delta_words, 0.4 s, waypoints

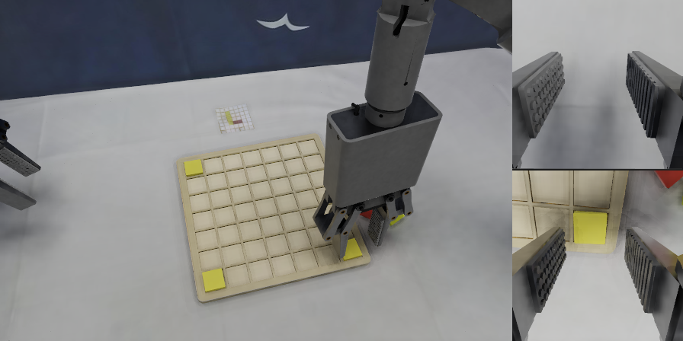R 123 479 239, 5 99 -13, 95 0 31, 41. L -288 431 291, 37 93 5, 19 -2 -98, 41. Camera 519, 0 81 58, 100 1 0

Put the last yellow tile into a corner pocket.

R right 42 up 1 away 32 tipaway 10 ccw 11 tipleft 6 open 3 L right 0 tipaway 0 open 2
